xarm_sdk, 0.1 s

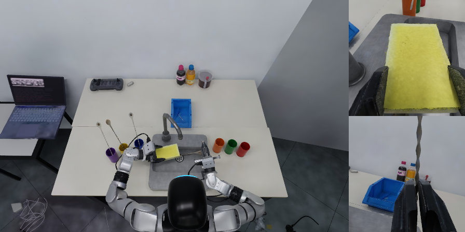R 329 -101 196, 95 19 26, 14 -97 21, 4. L 316 97 118, 22 -90 -37, -97 -24 0, 58. Camera -86 32 1086, 54 1 -84, 0 -100 -1
right.set_servo_cartesian([329.2, -100.7, 196.3, 39.4, -70.3, 150.2])
right.set_gripper_position(45)
left.set_servo_cartesian([316.0, 96.6, 117.7, -179.4, -68.0, -76.9])
left.set_gripper_position(595)

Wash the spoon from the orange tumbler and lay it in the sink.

right.set_servo_cartesian([326.9, -103.4, 208.8, -52.8, -68.5, 244.2])
right.set_gripper_position(0)
left.set_servo_cartesian([316.4, 98.1, 117.4, -179.4, -67.9, -76.7])
left.set_gripper_position(356)
